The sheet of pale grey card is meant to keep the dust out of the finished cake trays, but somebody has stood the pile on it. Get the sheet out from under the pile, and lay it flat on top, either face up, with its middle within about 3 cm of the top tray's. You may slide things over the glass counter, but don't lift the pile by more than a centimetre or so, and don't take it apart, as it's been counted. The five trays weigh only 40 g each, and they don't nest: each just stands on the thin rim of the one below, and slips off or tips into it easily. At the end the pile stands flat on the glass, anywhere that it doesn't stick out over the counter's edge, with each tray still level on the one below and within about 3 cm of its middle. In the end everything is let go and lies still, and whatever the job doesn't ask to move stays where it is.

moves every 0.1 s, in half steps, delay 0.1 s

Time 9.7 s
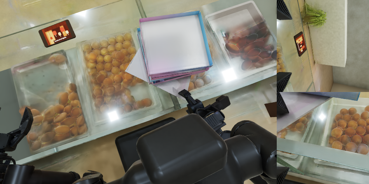C580 R557747285474586544544551426104e624665193 L392672272506527596600497495103e456698193

hold
R500506500
R500512500
R503512497
R508510491
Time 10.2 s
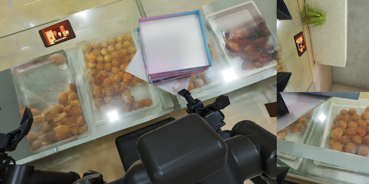C580 R556747286474586545544552426104e624665193 L392672272506527596600497495103e456698193

R513510484499496497500
R519510480497496497500
R523510477496496498500
R524510475496494498500
